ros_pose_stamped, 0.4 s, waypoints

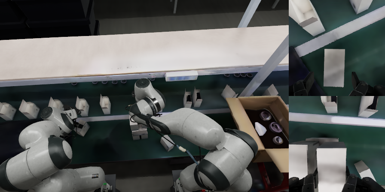R 369 -35 281, 1 -1 -100, 7 -100 1, 49. L 400 452 142, 23 -9 -97, -43 -90 -2, 76. Camera -136 -19 1272, 55 -2 -83, -6 -100 -2
right_pose: {position: {x: 0.3687, y: -0.0347, z: 0.2807}, orientation: {x: 0.999, y: 0.035, z: 0.006, w: 0.005}}
right_gripper: {position: 0.0492}
left_pose: {position: {x: 0.4002, y: 0.4525, z: 0.1422}, orientation: {x: 0.967, y: -0.222, z: 0.123, w: 0.018}}
left_gripper: {position: 0.0757}

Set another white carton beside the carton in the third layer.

right_pose: {position: {x: 0.3679, y: -0.0366, z: 0.2814}, orientation: {x: 0.999, y: 0.034, z: 0.002, w: 0.005}}
right_gripper: {position: 0.0487}
left_pose: {position: {x: 0.4034, y: 0.4507, z: 0.1370}, orientation: {x: 0.967, y: -0.218, z: 0.128, w: 0.027}}
left_gripper: {position: 0.0756}
